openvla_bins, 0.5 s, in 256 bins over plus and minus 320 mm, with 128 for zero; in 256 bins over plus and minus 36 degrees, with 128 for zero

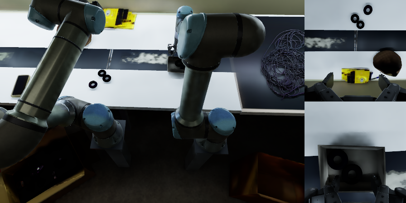R 159 -262 1194, 1 49 87, -99 -9 7, 63. L -275 -368 853, 3 1 100, -100 -5 3, 88. Camera 976, -2 -49 -87

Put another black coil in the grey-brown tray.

169 76 158 130 176 213 182 128 128 128 128 128 128 255
